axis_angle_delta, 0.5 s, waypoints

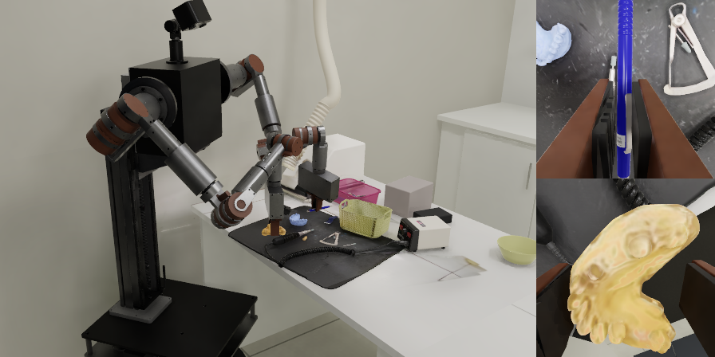R 326 -98 116, 0 0 -100, 44 -90 0, 51. L 412 104 123, -8 23 -97, 90 -41 -17, 8. Camera 859 -1615 870, -32 88 -34, 94 34 0

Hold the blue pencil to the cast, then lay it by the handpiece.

right gripper: 1.1
left position: -0.3 -0.8 -0.5; rotation: -0.26 0.22 -0.94 25.7; gripper: 0.0
